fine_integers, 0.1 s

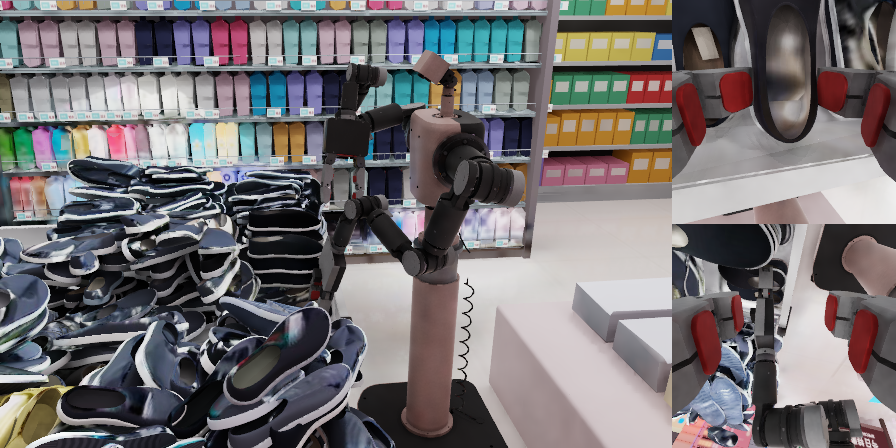R 321 -33 428, 11 31 -95, -98 -14 -16, 92. L 419 70 94, 25 -29 -92, 0 -95 30, 33. Camera 525 1774 1015, -10 -93 -34, -99 10 0
32120,-3276,42824,-21540,18303,1652,9233,41900,6970,9416,28143,564,3599,3276

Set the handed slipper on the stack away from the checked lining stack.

32111,-3267,42826,-21552,18275,1664,9205,42756,7206,11750,26857,1178,3761,213
